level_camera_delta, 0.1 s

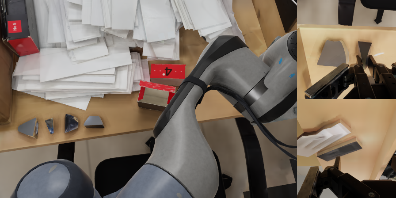R 445 458 410, -6 86 50, -99 2 -15, 87. L 226 835 287, -5 99 11, -98 -3 -19, 17. Camera 861, -4 95 31, 100 5 0

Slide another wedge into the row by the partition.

R500500500500500500501 L496499499499500500483
